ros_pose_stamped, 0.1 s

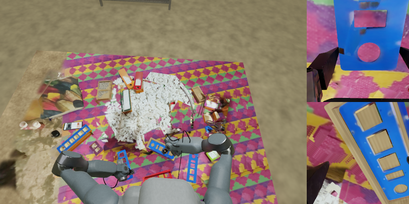R 410 -84 76, 14 1 -99, -70 71 -9, 101. L 174 239 54, -1 -2 -100, 41 -91 1, 79. Camera 75 45 1513, 47 2 -88, 6 -100 1
right_pose: {position: {x: 0.4098, y: -0.0835, z: 0.0756}, orientation: {x: -0.380, y: 0.922, z: -0.023, w: 0.068}}
right_gripper: {position: 0.1012}
left_pose: {position: {x: 0.1740, y: 0.2386, z: 0.0541}, orientation: {x: 0.978, y: 0.209, z: -0.008, w: 0.008}}
left_gripper: {position: 0.0788}

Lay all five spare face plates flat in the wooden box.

right_pose: {position: {x: 0.4039, y: -0.1189, z: 0.0758}, orientation: {x: -0.341, y: 0.937, z: -0.022, w: 0.064}}
right_gripper: {position: 0.1014}
left_pose: {position: {x: 0.1776, y: 0.2360, z: 0.0666}, orientation: {x: 0.987, y: 0.159, z: -0.008, w: 0.012}}
left_gripper: {position: 0.0658}
